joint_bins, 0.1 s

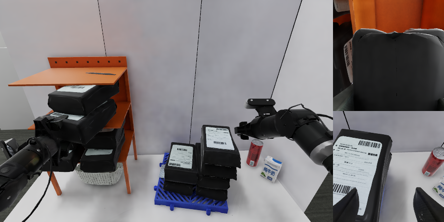R joints 0 76 -79 -1 46 -1, 393 -313 354, 78 -1 -63, 0 -100 1, 55. L joints -2 54 -46 16 -5 -106, 342 266 414, 99 -12 -1, 1 0 100, 62. Camera -90 -22 683, 89 -2 -45, -3 -100 -1

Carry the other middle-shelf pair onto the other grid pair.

128 128 128 128 128 128 140 122 127 128 126 129 129 55
